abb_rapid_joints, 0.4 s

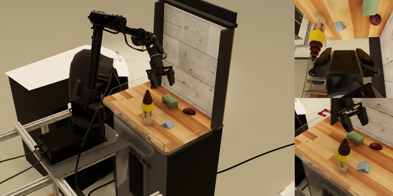R joints 20 18 12 -36 90 -50, 294 5 125, -19 -71 -68, 98 -21 -5, 50. Camera -432 -883 775, 51 68 -53, 80 -60 0
MoveAbsJ [19.9,18.4,12.0,-35.8,90.3,-50.4], vmax, fine, tool0;
g_MoveTo 50.1;

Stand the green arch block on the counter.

MoveAbsJ [13.2,18.5,9.2,-25.9,78.1,-60.7], vmax, fine, tool0;
g_MoveTo 50.4;
